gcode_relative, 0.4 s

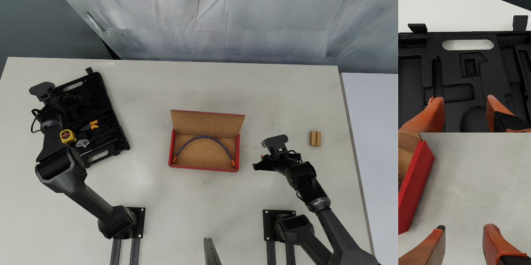R 238 -233 138, 39 10 -91, 26 -97 0, 36. L 461 579 110, 60 20 -77, 40 -91 8, 41. Camera 60 22 971, 31 0 -95, 2 -100 0

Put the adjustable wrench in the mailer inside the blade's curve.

T1 G91 G1 X0.0 Y0.0 Z0.0 A0.0 B0.0 C0.0 S36.0
T2 G91 G1 X-39.5 Y-42.0 Z3.9 A-2.7 B5.6 C-0.1 S40.1
